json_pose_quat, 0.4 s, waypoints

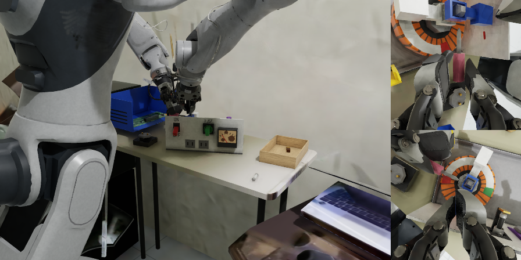R 358 -44 140, 41 45 -79, 70 -71 -5, 0. L 372 23 109, -32 -64 -69, -77 -24 59, 13. Camera -517 -756 445, 75 58 -32, 61 -79 0
{"right": {"position": [0.358, -0.044, 0.140], "rotation": [0.143, -0.879, -0.351, -0.289], "gripper": 0.000}, "left": {"position": [0.372, 0.023, 0.109], "rotation": [0.390, 0.788, -0.475, 0.030], "gripper": 0.013}}

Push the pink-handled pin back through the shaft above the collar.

{"right": {"position": [0.360, -0.044, 0.127]}, "left": {"position": [0.373, 0.023, 0.111], "rotation": [0.391, 0.788, -0.474, 0.032], "gripper": 0.000}}
